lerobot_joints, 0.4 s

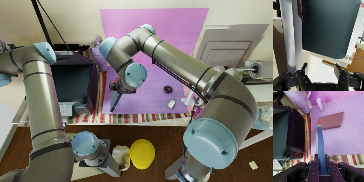R joints 138 -80 80 62 94 52, 250 147 309, 36 29 -88, -1 -95 -32, 16. L joints 115 -117 107 -109 -82 -72, 293 635 431, 36 33 -87, -90 -12 -41, 65. Camera -192 32 974, 55 4 -83, 5 -100 -2
{"right_j1.pos": 137.9, "right_j2.pos": -79.9, "right_j3.pos": 79.5, "right_j4.pos": 62.4, "right_j5.pos": 93.7, "right_j6.pos": 51.6, "right_grip.pos": 19, "left_j1.pos": 115.2, "left_j2.pos": -117.0, "left_j3.pos": 107.2, "left_j4.pos": -108.9, "left_j5.pos": -81.9, "left_j6.pos": -72.5, "left_grip.pos": 74}

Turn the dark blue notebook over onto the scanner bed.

{"right_j1.pos": 138.6, "right_j2.pos": -84.8, "right_j3.pos": 86.3, "right_j4.pos": 53.0, "right_j5.pos": 94.8, "right_j6.pos": 68.0, "right_grip.pos": 0, "left_j1.pos": 115.0, "left_j2.pos": -114.4, "left_j3.pos": 103.3, "left_j4.pos": -107.5, "left_j5.pos": -81.8, "left_j6.pos": -72.6, "left_grip.pos": 83}
